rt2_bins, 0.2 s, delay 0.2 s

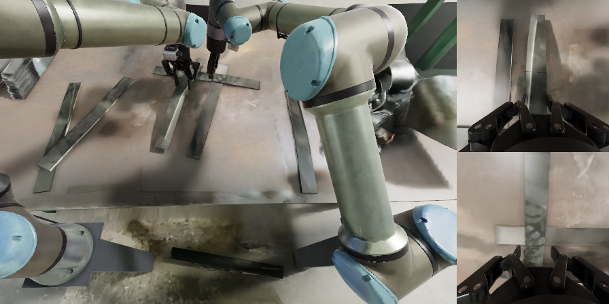R 701 38 41, 3 15 -99, -98 22 1, 72. L 595 151 69, -18 4 -98, 22 98 0, 49. Camera -58 -3 655, 50 -2 -87, -2 -100 1

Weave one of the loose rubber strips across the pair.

0 97 119 149 136 127 128 43 127 128 117 126 118 128 228
